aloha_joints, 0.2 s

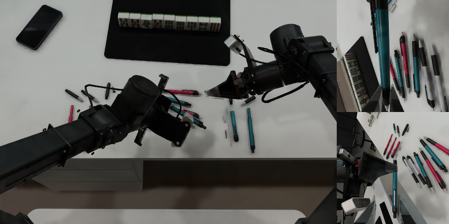R joints 9 104 79 -60 -61 -15, 321 -104 168, -8 87 -48, 39 -42 -82, 30. L joints -44 93 57 -10 -1 81, 314 3 109, 48 -48 -74, -65 38 -66, 10. Camera 0 1 850, 37 0 -93, 0 -100 0
[-0.774, 1.624, 0.988, -0.178, -0.009, 1.412, 0.11, 0.151, 1.818, 1.379, -1.043, -1.066, -0.268, 0.34]

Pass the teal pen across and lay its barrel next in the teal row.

[-0.749, 1.585, 0.878, 0.086, 0.024, 1.512, 0.00, 0.188, 1.806, 1.338, -0.927, -1.066, -0.190, 0.35]
